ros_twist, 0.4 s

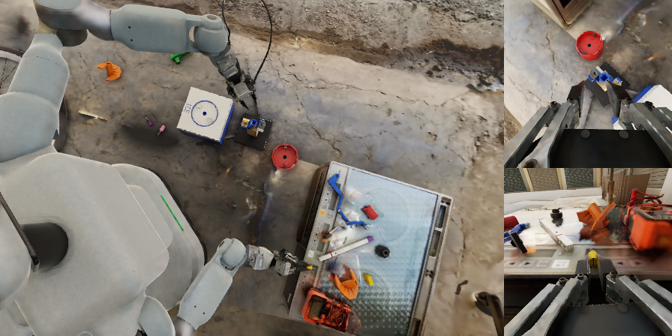R 343 -451 199, 65 -71 -26, -74 -67 0, 12. L 502 152 284, 10 -53 -84, -98 11 -18, 32. Camera 319 -126 1253, 6 9 -99, 83 -56 0

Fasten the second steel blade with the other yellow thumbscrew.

right_twist: {linear: {x: 0.008, y: 0.044, z: 0.123}, angular: {x: -0.11, y: -0.11, z: 0.20}}
right_gripper: {position: 0.000}
left_twist: {linear: {x: -0.028, y: 0.052, z: -0.051}, angular: {x: -0.50, y: 0.46, z: 0.48}}
left_gripper: {position: 0.031}
